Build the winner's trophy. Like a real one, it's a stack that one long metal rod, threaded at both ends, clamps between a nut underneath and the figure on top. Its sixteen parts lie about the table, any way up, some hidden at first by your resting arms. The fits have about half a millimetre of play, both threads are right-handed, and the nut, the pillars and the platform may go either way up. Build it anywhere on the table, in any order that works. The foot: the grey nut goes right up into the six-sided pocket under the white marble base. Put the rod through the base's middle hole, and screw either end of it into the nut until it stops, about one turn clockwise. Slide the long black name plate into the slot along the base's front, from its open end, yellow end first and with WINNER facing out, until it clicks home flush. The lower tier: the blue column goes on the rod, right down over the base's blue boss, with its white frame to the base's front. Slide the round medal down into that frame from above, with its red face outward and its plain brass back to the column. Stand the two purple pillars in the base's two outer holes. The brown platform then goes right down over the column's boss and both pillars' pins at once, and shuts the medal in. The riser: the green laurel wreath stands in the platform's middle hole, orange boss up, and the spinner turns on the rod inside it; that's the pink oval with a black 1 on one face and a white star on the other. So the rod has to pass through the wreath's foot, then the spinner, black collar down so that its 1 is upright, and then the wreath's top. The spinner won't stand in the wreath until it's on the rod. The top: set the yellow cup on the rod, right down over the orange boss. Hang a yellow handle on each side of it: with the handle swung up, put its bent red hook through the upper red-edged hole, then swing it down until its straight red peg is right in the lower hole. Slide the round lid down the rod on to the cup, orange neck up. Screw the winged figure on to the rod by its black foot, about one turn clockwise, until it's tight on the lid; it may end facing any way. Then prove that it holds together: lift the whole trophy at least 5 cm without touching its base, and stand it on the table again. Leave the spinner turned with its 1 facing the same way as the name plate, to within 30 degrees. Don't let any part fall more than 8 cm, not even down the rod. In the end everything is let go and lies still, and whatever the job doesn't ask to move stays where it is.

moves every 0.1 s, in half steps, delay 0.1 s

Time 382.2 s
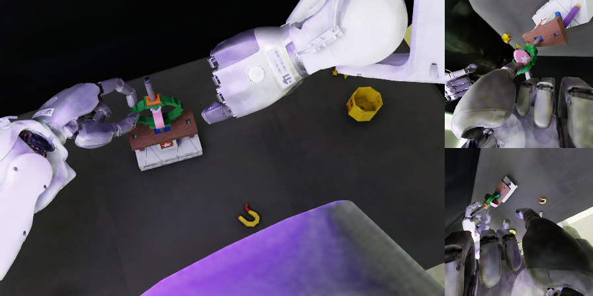C568 R503625319477595522596518523025e597546286 L464650330569568524470497595010e415612217

L501508498
L501508498498496499492
L498508499500494500492
L500506500
L500504500
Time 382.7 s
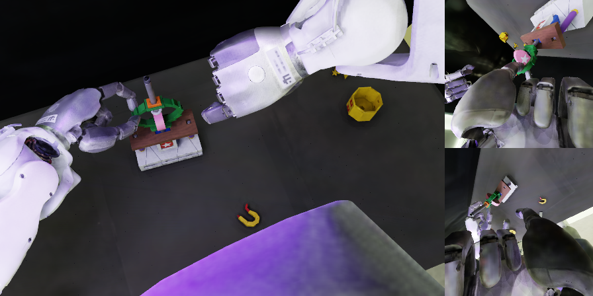C568 R503625319477595522596518523025e597546286 L464652330568568527466497594010e415613216

L500506500
L500508500
L500508500
L500506500
L500508500
